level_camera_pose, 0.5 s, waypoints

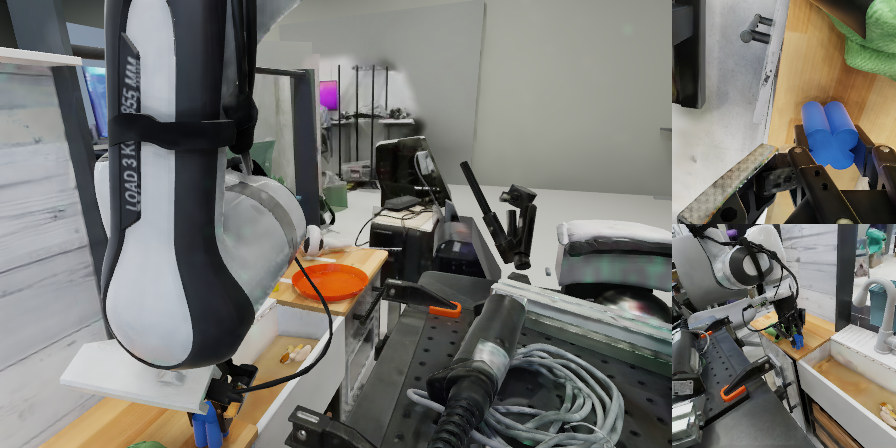R -157 370 392, 3 98 17, -98 0 19, 36. Camera 518, 0 29 96, 100 0 0
R461592348503598517402500519036

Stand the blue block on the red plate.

R470579379504598517402500520000
